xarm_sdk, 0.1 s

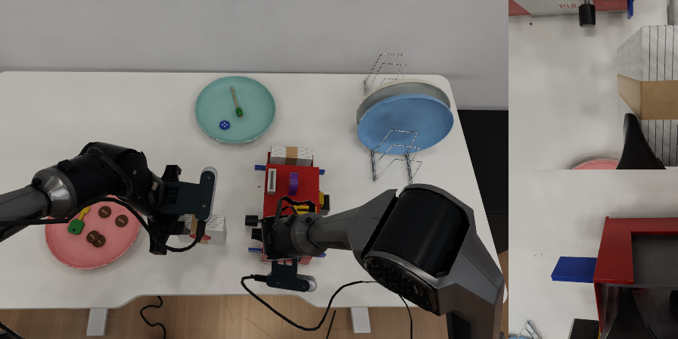R 237 -99 57, 29 -21 -93, 17 97 -16, 34. L 230 105 182, 0 -27 -96, -100 9 -2, 28. Camera -2 1 854, 44 -2 -90, -1 -100 2
right.set_servo_cartesian([237.2, -98.5, 57.0, -170.2, 18.6, 173.3])
right.set_gripper_position(287)
left.set_servo_cartesian([229.6, 105.4, 182.3, -178.6, -15.4, -95.3])
left.set_gripper_position(238)

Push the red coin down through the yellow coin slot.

right.set_servo_cartesian([238.6, -101.7, 51.8, -170.3, 18.5, 172.9])
right.set_gripper_position(290)
left.set_servo_cartesian([229.6, 105.4, 182.3, -178.7, -15.4, -95.3])
left.set_gripper_position(144)
